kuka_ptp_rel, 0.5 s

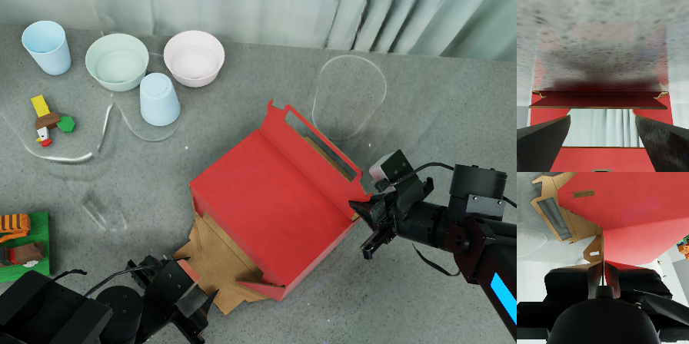R joints -10 103 62 -18 -43 -36, 417 -211 165, 47 60 -65, -66 72 19, 3. L joints -25 129 27 74 20 11, 328 34 46, 59 -66 -47, 74 67 0, 71. Camera 168 6 853, 40 -9 -91, -2 -100 8

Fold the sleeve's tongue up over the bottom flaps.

R: PTP_REL {A1 0.16, A2 0.06, A3 0.70, A4 -1.24, A5 -0.24, A6 0.14}
R: GRIP(0.0)
L: PTP_REL {A1 -1.13, A2 0.74, A3 2.79, A4 -2.23, A5 -1.26, A6 -0.58}
L: GRIP(82.8)
